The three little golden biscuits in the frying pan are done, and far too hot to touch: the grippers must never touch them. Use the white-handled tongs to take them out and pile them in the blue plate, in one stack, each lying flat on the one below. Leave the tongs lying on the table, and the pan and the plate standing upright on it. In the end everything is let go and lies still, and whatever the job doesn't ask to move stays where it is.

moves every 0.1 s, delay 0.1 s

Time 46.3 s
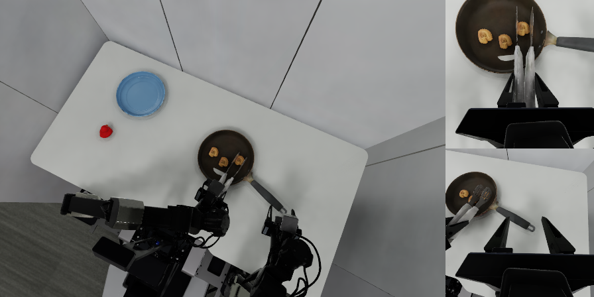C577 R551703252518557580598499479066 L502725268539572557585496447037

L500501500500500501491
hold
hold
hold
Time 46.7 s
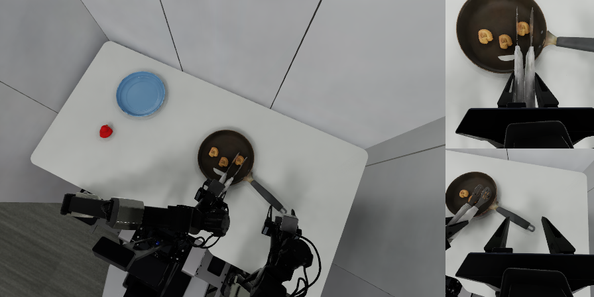C577 R551703252518557580598499479066 L502725268538573557585497447037

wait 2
L495488503500502500490
L490476505
L474468516499502499490
L463464527
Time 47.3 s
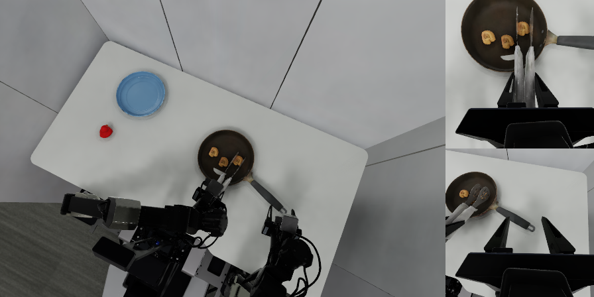C577 R551703252518557580598499479066 L499720268540573555583497444037

L448474539499498500490
L443481543499497499490
L441489542499496500490
L440491542500496500490
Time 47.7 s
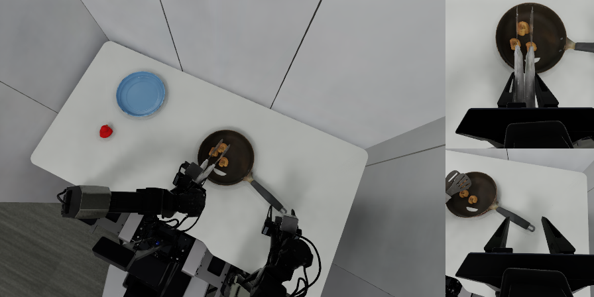C577 R551703252518557580598499479066 L479716283537575555584498445037

L442490541500496499490
L442492541499496499490
L442492541499495499490
L442492541500495499490
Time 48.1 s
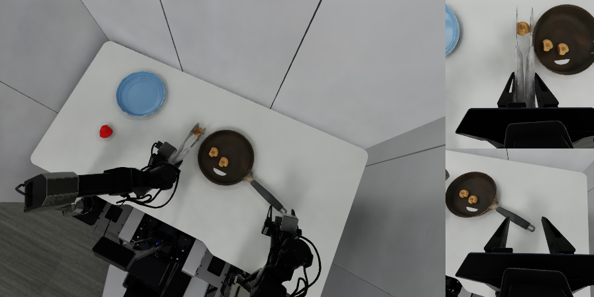C577 R551703252518557580598499479066 L459715297535576555585499448037

L442493541500495499490
L442493541500495499490
L442494541500495500490
L442494541500494500490
